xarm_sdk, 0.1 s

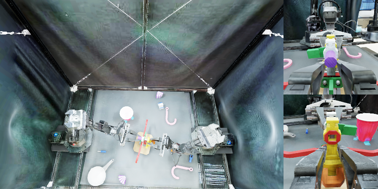R -30 -48 118, 23 97 -6, 97 -23 -3, 18. L -12 23 134, -23 -97 -1, -97 23 0, 19. Camera -219 16 1240, 44 -1 -90, 1 -100 1
right.set_servo_cartesian([-30.2, -48.2, 118.5, -151.7, -86.3, 48.2])
right.set_gripper_position(246)
left.set_servo_cartesian([-12.4, 22.8, 134.4, 175.4, -89.4, -98.7])
left.set_gripper_position(267)

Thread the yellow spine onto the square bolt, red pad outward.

right.set_servo_cartesian([-27.3, -45.8, 115.3, -158.7, -86.6, 54.7])
right.set_gripper_position(0)
left.set_servo_cartesian([-9.5, 21.4, 134.0, 186.1, -89.3, -108.8])
left.set_gripper_position(89)
